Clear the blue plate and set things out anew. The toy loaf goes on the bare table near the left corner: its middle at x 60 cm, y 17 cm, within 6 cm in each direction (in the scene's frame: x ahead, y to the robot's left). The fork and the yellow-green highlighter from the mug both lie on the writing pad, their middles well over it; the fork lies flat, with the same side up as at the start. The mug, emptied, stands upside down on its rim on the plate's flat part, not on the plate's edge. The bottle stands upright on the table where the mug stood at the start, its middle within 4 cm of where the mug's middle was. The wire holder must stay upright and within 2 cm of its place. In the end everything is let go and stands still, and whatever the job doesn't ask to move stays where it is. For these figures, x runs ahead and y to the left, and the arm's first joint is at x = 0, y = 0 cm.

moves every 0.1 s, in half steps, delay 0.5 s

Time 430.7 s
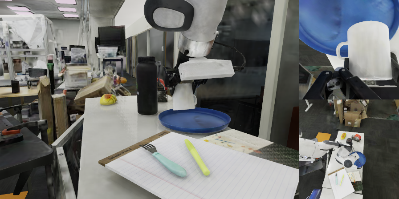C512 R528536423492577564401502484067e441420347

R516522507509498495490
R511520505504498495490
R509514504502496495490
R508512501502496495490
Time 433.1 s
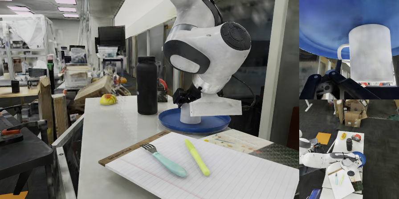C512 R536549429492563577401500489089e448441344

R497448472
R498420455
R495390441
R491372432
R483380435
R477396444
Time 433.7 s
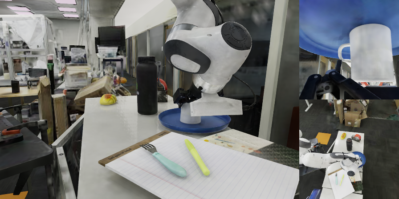C512 R537548428492563577401500489089e448439344

R471426461496502505500
R472450474497502507500
R473474488497502507500
R476488496497502507500
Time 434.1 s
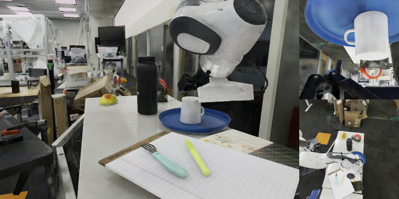C512 R540532420492562578401502488089e445432341

R478494499498504505500
R480494500498504505500
R483494499498504505500
R484492497498504505500
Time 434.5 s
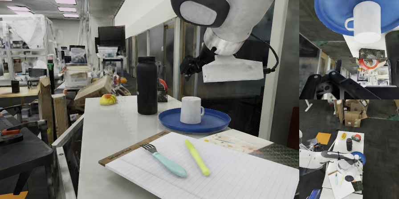C512 R539522414492562578401503488089e441426339

R486492496496504505500
R491496496
R497498497
hold
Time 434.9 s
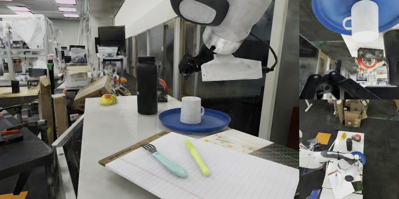C512 R538523415491562578401502487089e440425338

R504504500
R504506500
R504506500
R503504499
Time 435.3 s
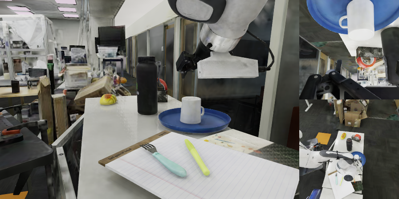C512 R536521414491562578401499489089e439423338

R503504499
R503504499
R502504501
R504502502
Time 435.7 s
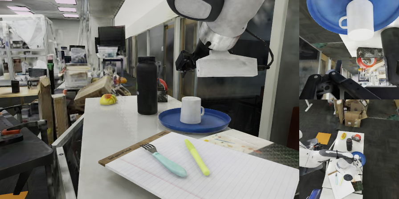C512 R536521414491563577401499489089e439423338

R504502502
R504502502
R504502502
R504502502
R504502502
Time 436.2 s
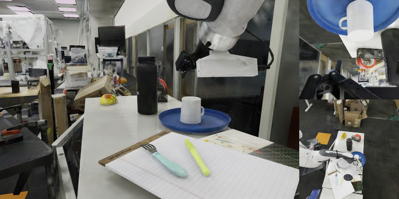C512 R536521414491563577401499489089e439423338

R504502502
R504502502
R504500502
R504500502
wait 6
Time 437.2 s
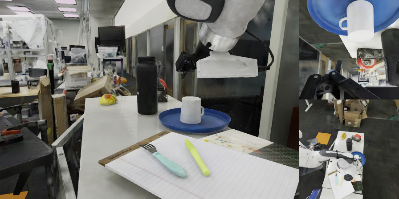C512 R536522414491563577401499489089e439423338

hold
hold
hold
hold
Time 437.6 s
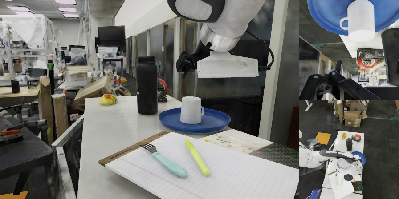C512 R536522414491563577401499489089e439423338

hold
hold
hold
hold
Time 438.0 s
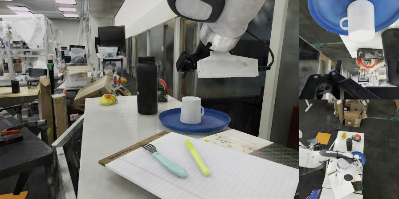C512 R536522414491563577401499489089e439423338

hold
hold
hold
hold
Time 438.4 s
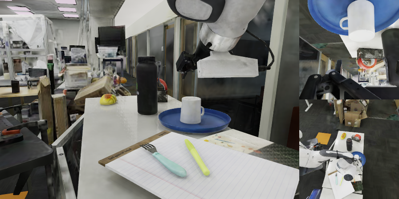C512 R536522414491563577401499489089e439423338

done
